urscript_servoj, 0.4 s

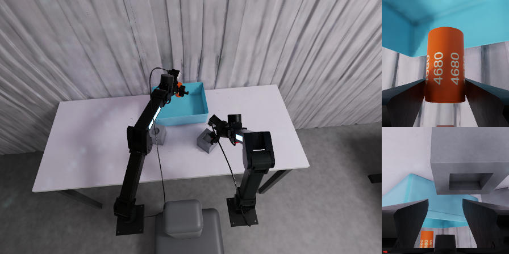R joints -2 105 48 1 -32 -35, 396 -165 111, 50 52 -69, -71 70 1, 45. L joints -21 155 146 -28 3 4, 657 3 190, 74 -34 -58, 42 91 0, 46. Camera -150 -35 1072, 52 -2 -86, -7 -100 -2
servoj([-0.0291, 1.8282, 0.8386, 0.0201, -0.5529, -0.6175]) # right
rq_move(118) # right
servoj([-0.3602, 2.7106, 2.5491, -0.4905, 0.0574, 0.0642]) # left
rq_move(115) # left

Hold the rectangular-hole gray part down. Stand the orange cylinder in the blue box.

rq_move(119) # right
servoj([-0.3606, 2.7055, 2.4339, -0.3688, 0.0517, 0.0609]) # left
rq_move(163) # left
